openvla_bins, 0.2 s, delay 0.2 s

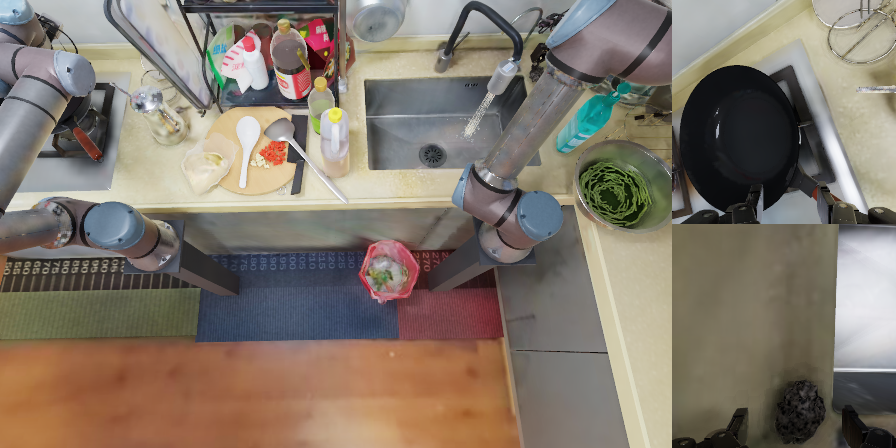R 700 -522 1258, -1 30 95, -100 4 -2, 78. L -728 -362 969, -39 14 91, 86 41 30, 46. Camera 1095, -1 -31 -95

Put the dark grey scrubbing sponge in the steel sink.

129 128 129 128 125 130 254 128 128 128 128 128 128 131
